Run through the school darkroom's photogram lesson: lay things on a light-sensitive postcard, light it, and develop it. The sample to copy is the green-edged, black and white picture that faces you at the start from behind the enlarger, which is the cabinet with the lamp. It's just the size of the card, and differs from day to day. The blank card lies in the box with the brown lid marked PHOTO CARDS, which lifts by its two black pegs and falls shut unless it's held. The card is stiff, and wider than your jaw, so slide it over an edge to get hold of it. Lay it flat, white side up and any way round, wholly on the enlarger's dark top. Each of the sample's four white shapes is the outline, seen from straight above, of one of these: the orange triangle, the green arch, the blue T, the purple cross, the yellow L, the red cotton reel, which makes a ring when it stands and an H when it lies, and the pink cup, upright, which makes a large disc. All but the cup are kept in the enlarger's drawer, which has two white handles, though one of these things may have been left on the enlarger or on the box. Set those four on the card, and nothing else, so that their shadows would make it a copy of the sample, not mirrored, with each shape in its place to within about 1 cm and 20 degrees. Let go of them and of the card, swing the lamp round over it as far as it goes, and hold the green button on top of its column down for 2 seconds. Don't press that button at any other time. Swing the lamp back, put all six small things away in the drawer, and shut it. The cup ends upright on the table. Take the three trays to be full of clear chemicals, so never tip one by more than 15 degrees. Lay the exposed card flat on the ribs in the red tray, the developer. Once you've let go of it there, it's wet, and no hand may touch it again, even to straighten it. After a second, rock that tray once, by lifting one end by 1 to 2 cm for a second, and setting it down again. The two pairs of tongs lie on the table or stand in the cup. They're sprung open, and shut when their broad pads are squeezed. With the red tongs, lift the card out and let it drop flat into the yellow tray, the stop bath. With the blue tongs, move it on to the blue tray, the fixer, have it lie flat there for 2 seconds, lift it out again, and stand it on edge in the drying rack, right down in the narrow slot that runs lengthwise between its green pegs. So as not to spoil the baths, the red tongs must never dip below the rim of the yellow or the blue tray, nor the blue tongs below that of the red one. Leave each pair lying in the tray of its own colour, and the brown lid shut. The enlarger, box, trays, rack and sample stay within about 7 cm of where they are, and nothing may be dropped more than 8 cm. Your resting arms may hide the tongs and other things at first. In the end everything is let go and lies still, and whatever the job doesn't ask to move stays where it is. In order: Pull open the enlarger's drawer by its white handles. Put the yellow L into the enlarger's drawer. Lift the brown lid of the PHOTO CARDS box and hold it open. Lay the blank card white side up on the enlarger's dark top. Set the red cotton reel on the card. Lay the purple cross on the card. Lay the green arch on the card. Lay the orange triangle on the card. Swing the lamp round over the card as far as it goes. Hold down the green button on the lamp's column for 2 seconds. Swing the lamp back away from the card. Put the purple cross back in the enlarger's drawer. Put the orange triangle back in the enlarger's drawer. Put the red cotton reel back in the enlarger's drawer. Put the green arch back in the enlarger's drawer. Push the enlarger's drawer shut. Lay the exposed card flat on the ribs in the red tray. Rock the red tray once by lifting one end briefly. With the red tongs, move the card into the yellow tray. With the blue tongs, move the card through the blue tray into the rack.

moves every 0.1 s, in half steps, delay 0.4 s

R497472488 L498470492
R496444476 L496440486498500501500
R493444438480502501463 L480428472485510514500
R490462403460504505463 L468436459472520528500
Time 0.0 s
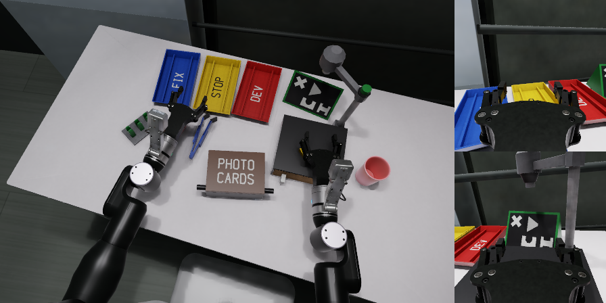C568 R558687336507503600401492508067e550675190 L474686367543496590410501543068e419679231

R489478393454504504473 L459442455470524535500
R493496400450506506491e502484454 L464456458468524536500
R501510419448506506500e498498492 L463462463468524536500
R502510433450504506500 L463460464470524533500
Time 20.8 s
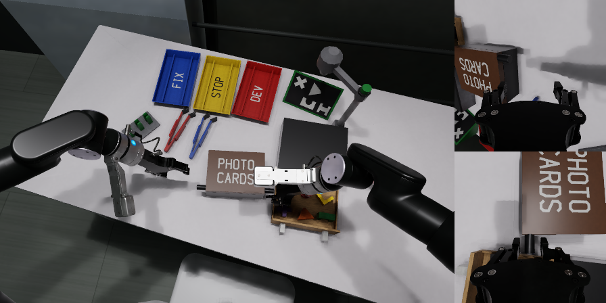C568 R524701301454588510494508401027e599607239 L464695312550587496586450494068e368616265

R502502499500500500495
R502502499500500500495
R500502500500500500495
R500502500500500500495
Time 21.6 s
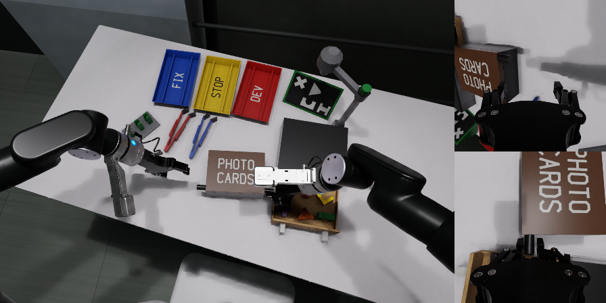C568 R524701302454588510494508401016e599607239 L464695312550587496586450494068e368616265

R500500500500500500495
R500500500500500500495
R501478504494500500508
R502454508486500502500
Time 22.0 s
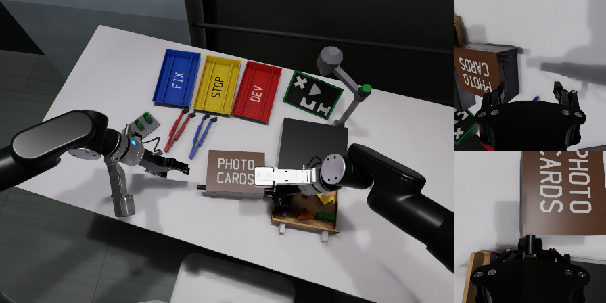C568 R524701301454588510494508401013e599607239 L464695312550587496586450494068e368616265

R501440520484500502500
R501440527484500500500
R501444535484500500500
R501446541485500500500
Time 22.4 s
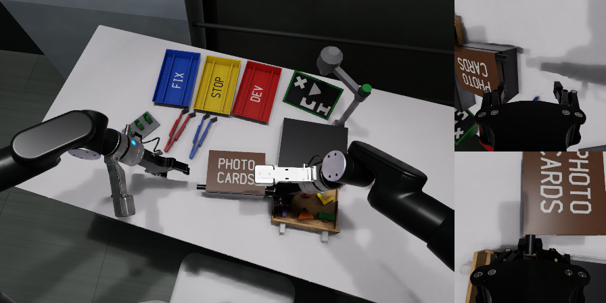C568 R524698301454588506494504400013e599606240 L464695312550587496586450494068e368616265

R501452549485502500500
R502454553485502500500
R503464555486500502500
R503470555486500502500
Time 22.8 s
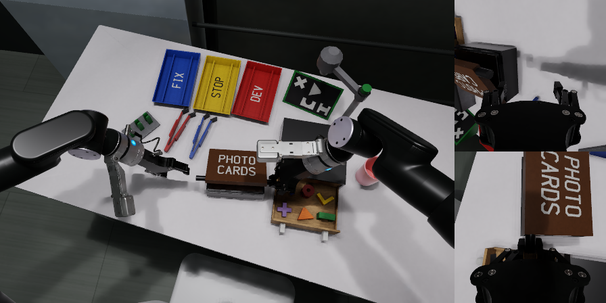C568 R524688305453588493495490401014e595602245 L464695312550587496586450494068e368616265

R501486535494502500500
R500498516
R501504504
R501504504
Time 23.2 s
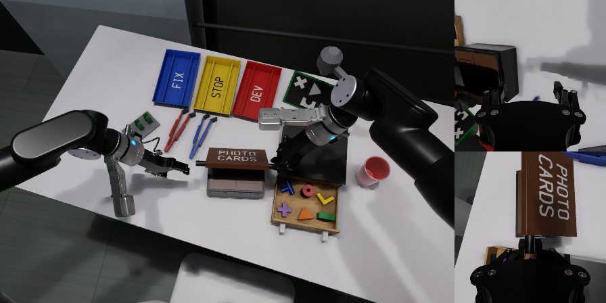C568 R525679313452586482495477403012e587599253 L464695312550587496586450494068e368616265

R501504504
R501504504
R501504504
R501504504
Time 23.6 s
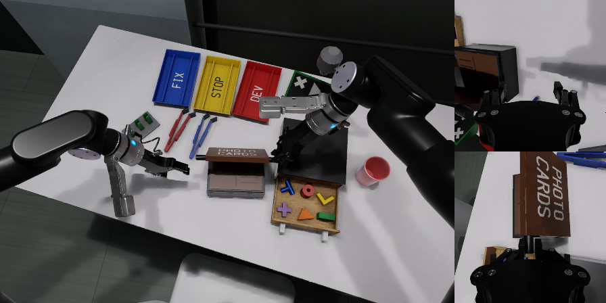C568 R525677316452585481495475403012e584600256 L464695312550587496586450494068e369616266

R501504504
R501504504
R501504504
R501504504
R501504504
R501504504 L526512495500488500500
R501504504 L554522492500478500500
R501504504 L589530476498478499500
R501504504 L605534475498478499500
R501504504 L597528475498488499500
R501504504 L577522479
R501504504 L541526491
R501504504 L514536496
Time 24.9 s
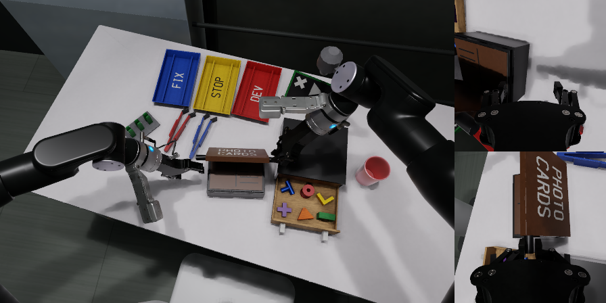C568 R525677316452585481495475403012e584600256 L476699312550587506586450508068e373619271

R501504504 L498526499
R501504504 L499510496e499512496
R501504504 L484508496e491508488
R501504504 L472508497
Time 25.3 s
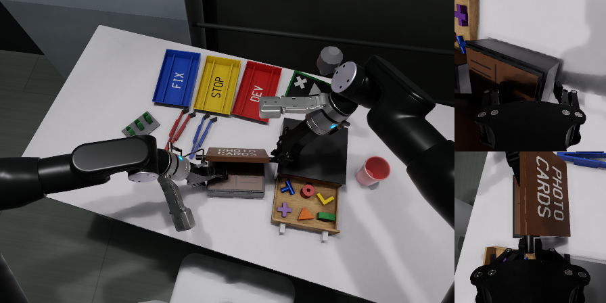C568 R525677316452585481495475403012e584600256 L489704310550586507586449511068e381623279

R501504504 L464508497
R501504504 L464508497
R501504504 L464508497
R501504504 L464508497
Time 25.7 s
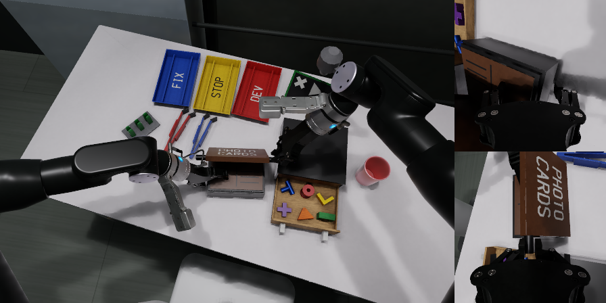C568 R525677316452585481495475403012e584600256 L488705310551586507585449510068e380625278

R501504504 L464508497
R501504504 L463508500
R501504504 L475492499
R501504504 L485476498
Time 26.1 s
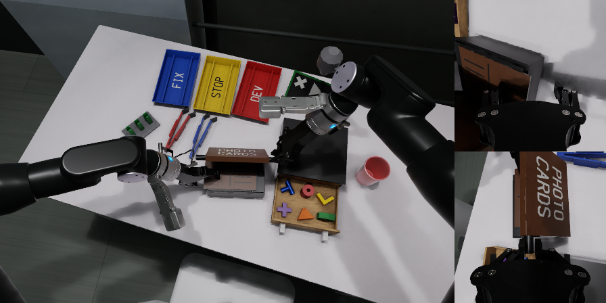C568 R525677316452585481495475403012e584600256 L483705310551586507585449511068e377623275

R501504504 L496480499
R501504504 L503488503
R501504504 L502496499
R501504504
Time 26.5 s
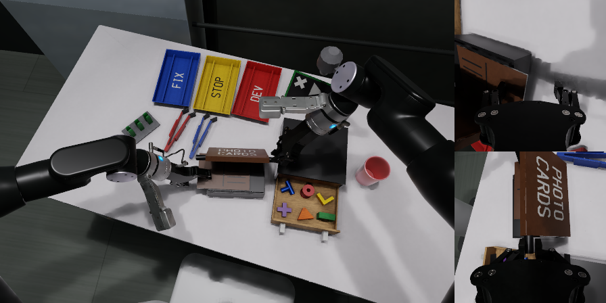C568 R525677316452585481495475403012e584600256 L477705310550587506586450511068e374622272

R501504504
R501504504
R501504504
R501504504
R501504504
R501504504
R501504504
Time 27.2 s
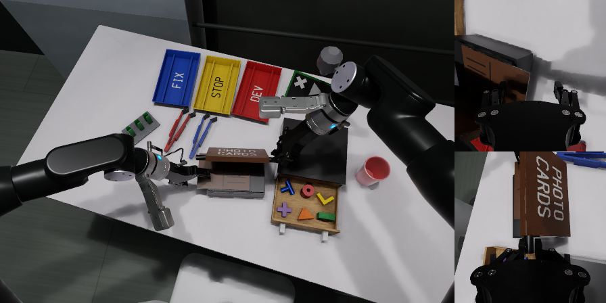C568 R525677316452585481495475403012e584600256 L477703310550587506586450511068e373621271

R501504504
R501504504
R501504504 L504500505501506487476
R501504504 L505498511501510473476
R501504504 L501504520501512458484
R501504504 L502506522500516448500
R501504504 L498512521498516447481
R501504504 L499516519498514447482
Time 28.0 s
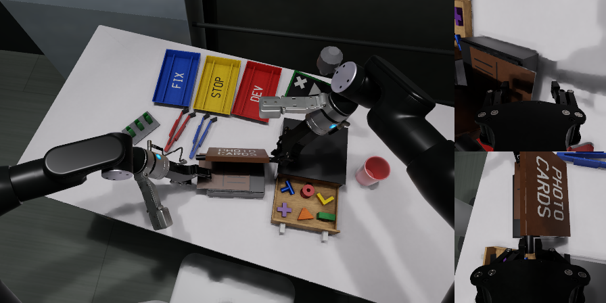C568 R525677316452585481495475403012e584600256 L479701310557582505582443508054e373621270

R501504504 L503516510498508447488
R501504504 L504518501494502448500
R501504504 L503520497494500462500
R501504504 L501520496496500476500
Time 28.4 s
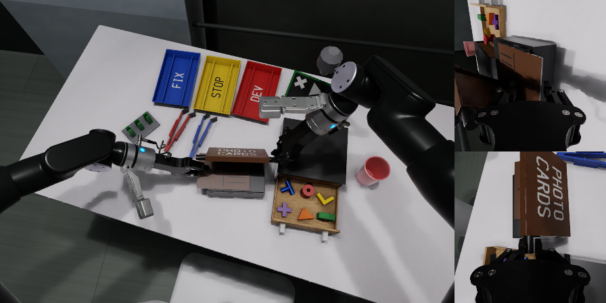C568 R525677316452585481495475403012e584600256 L481699315584554498554416498034e373624269

R501504504 L499512498497500488500
R501504504 L499510496
R501504504 L499506496500500500474
R501504504 L499504496500500500474
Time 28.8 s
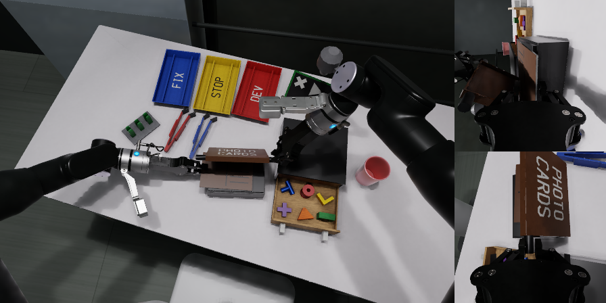C568 R525677316452585481495475403012e584600256 L483699316597523495523403498027e378632272

R501504504 L499504496500502500485
R501504504 L499504496
R501504504 L499504498
R501504504 L499504498
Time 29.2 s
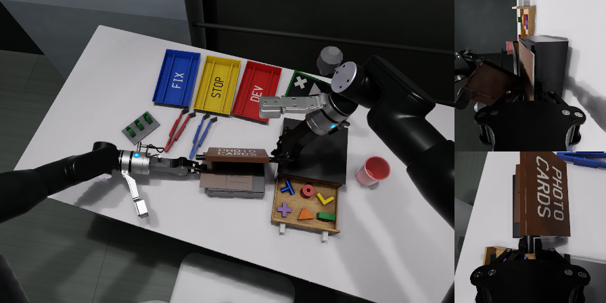C568 R525677316452585481495475403012e584600256 L482700316598520495520402499009e380634273

R501504504 L499504498
R501504504 L499504498
R501504504 L499504498
R501504504 L499504498
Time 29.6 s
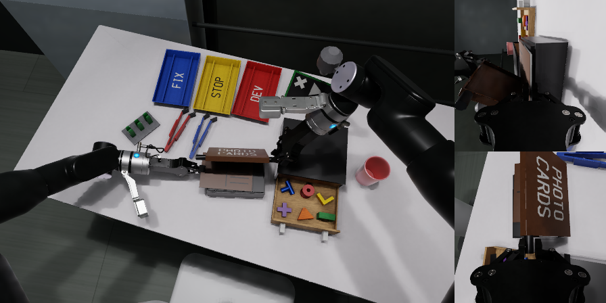C568 R525677316452585481495475403012e584599256 L482700316598520494520402498003e380635273

R501504504 L499502498
R501504504
R501504504
R501504504
R501504504
R501504504
R501504504
R501504504
R501504504
R501504504 L496490493499500488498
R501504504 L493476489497500474498
R501504504 L487460452498498478498
R501504504 L483448414499498490498
R501504504 L486436396
R501504504 L493428400
R501504504 L498440424
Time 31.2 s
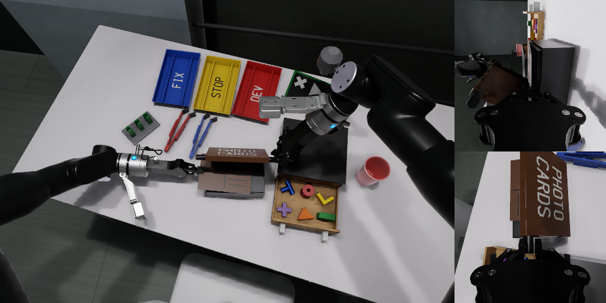C568 R525677316452585481495475403012e584599256 L481697313599510494510401499003e379635272

R501504504 L500456446
R501504504 L501476475
R501504504 L502488493
R501504504 L501494504
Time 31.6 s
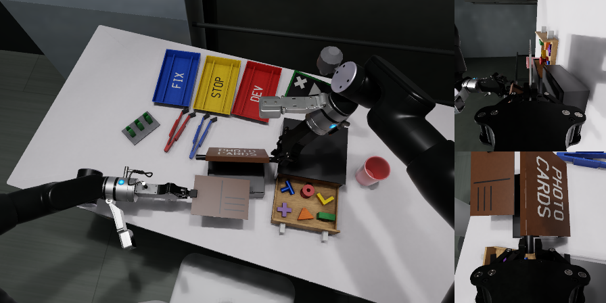C568 R525677316452585481495475403012e584599256 L479687294599508494508400499002e369627262

R501504504 L501494504
R501504504 L501494504
R501504504 L501494504
R501504504 L501494504
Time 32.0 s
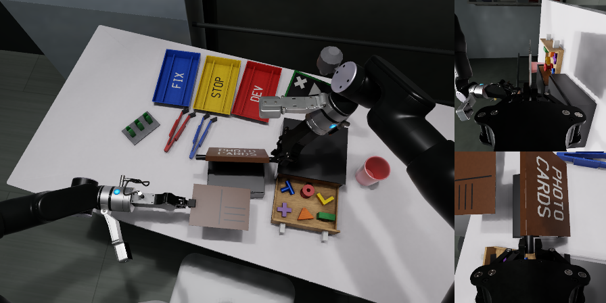C568 R525677316452585481495475403012e584599256 L479683289600508494508400499002e366623258

R501504504 L501494502
R501504504 L501496502
R501504504
R501504504
R501504504
R501504504
R501504504
R501504504
R501504504
R501520481510500499500
R499536457520498499500
R501552442524498498500
R502558439522498498500
R500566446520498499508
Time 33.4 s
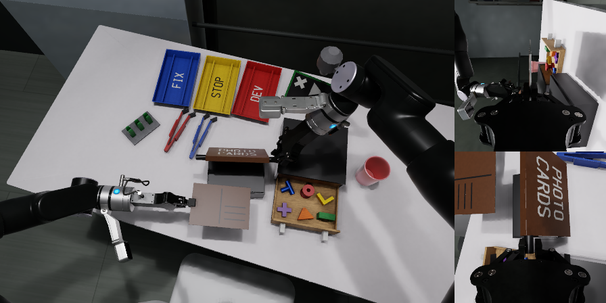C568 R524678316452586482495477403012e585600255 L479683289600507494507400499002e366623258

R500570454521500500500
R499562465517500502500
R499554473513500501508
R498530486506500500518
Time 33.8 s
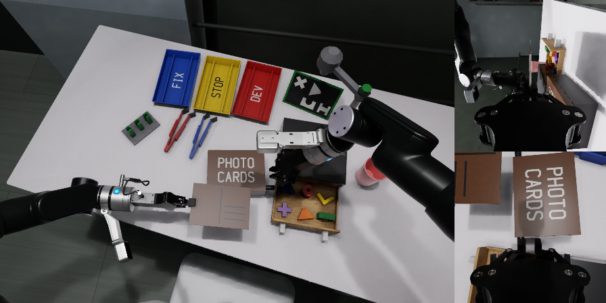C568 R524688308454589498495495400011e594601246 L479683289600507494507400499002e366623258

R499512490500500500519
R500504494498500501514
R501502496
R501502496
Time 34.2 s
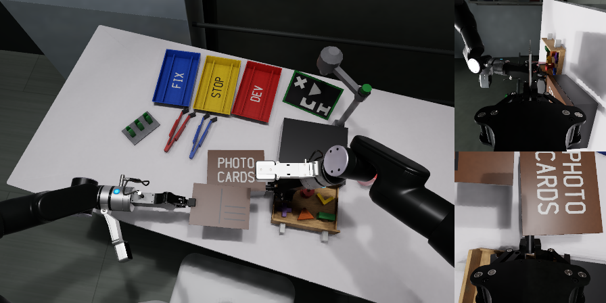C568 R524698303454588509495508400012e599605240 L479683289600507494507400499002e366623258

R501502498
R501502498
hold
hold
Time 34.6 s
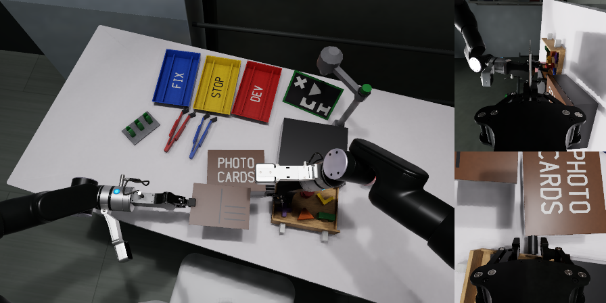C568 R524699302453588509495507400028e599606239 L479683289600507494507400499002e366623259

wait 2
R502474499 L507498504485498500499
R504444499 L513498509471496502499
R537428506502520499500 L522494513453496503499
R569428510500538500500 L530490519440494502499
R598434508501550502500 L537488523435494503499
R605434511501552502500 L542488524431494504499
R608436510500554500500 L546488525428496503499
R606436510500554500500 L549490526428496503499
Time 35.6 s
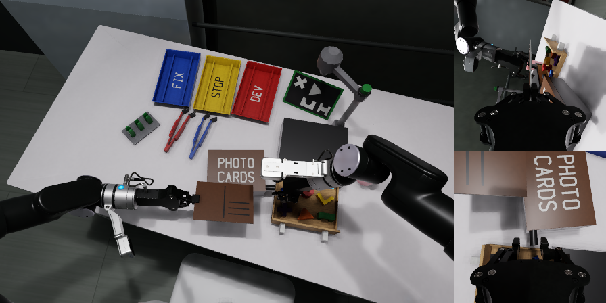C568 R529690301454588511486505401028e602602233 L482682292600507497508404527002e367624260

R606436508501554502500e516502421 L552492531429496505499
R608436508501554502500e510506429 L553494533429496507499
R603442505499552502500 L555494535431496506499e529518531
R599446506498550501500 L555496535429496507499e531522531
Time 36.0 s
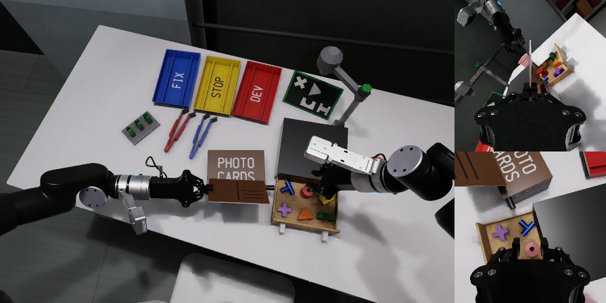C568 R550678303460588525451503413028e608599216 L490680298600508498507432573002e370626264

R577456508500538500500 L558496538429494507499
R554466508502526499500 L558498538429496507499
R526482503502512499500 L562494543430496509499
R511492503 L562498545430496511499
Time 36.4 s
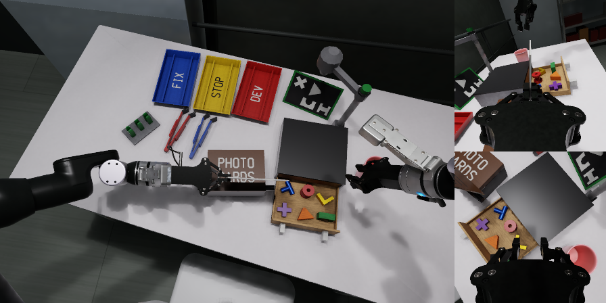C568 R570667303471588536422500437028e610599203 L501680305599512497505480598002e376628271

R502496501 L565498547433496512499
L565502548431494513499
L568500550431494515499e579522538
L568504550432494517499e587522536
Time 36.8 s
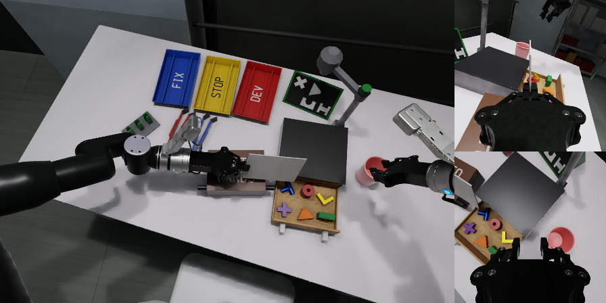C568 R579662304476588540413500450028e610598200 L513681312598517494500535594002e385632279

L569504554432492519499
L566508552433492520499
L562502551441490518499
L554504547449490518499
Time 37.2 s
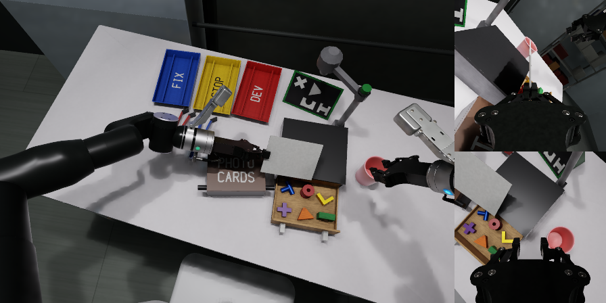C568 R580662304476588541413500450028e610598199 L526682320597523487491577563002e400635288

L539504535464494514499
L526500528479496508499
L511500518491496505499e528508496
Re499490502 L503498510e507510496
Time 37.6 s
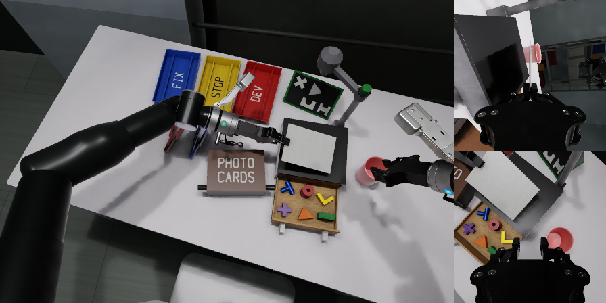C568 R580661304477588541413500450028e610598199 L538684329594528480475595520002e419637294

Re499490502 L501496504
hold
hold
hold
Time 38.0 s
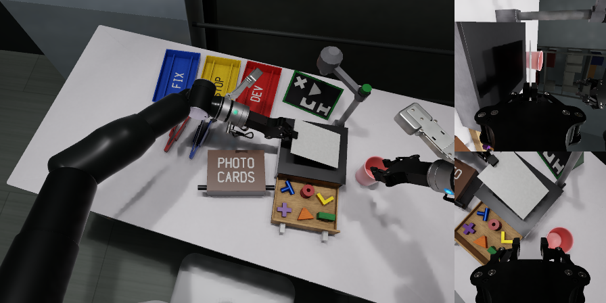C568 R580661304477588541413500450028e610598199 L543684333592531478470595506002e430637295

hold
hold
hold
L501512502
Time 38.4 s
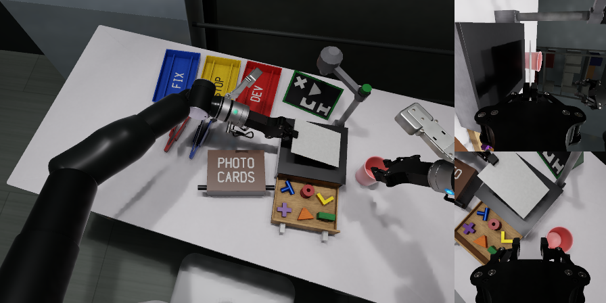C568 R580661304477588541413500451028e610597199 L543684333593531478470595506002e430638294

L499524502
L498530501
L498530501
L500518500
L500508500
L500502500500498500514
L500502500500498500512
